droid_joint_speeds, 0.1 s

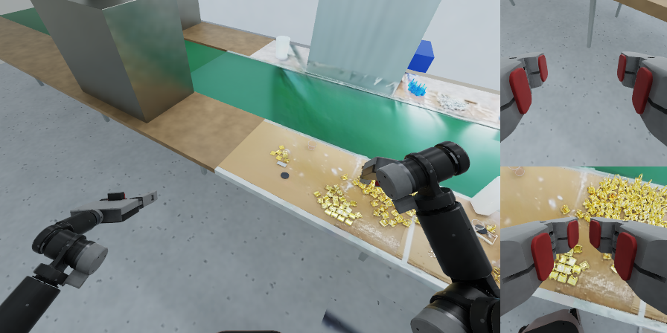R joints -68 103 -117 100 -27 -99 -143, 583 -418 151, 54 -19 -82, -33 -94 0, 23. L joints -87 -92 109 -93 22 47 -29, 607 422 30, 74 2 -68, 2 -100 0, 105. Torso joints 112. Base. Camera 80 -2 782, 67 0 -74, 0 -100 0

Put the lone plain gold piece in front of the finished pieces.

[0.00, 0.00, 0.00, 0.00, 0.00, 0.00, 0.00, 0.80, 0.00, 0.00, 0.00, 0.00, 0.00, 0.00, 0.00, 0.01, -0.070, 0.000, 0.000, 0.00]
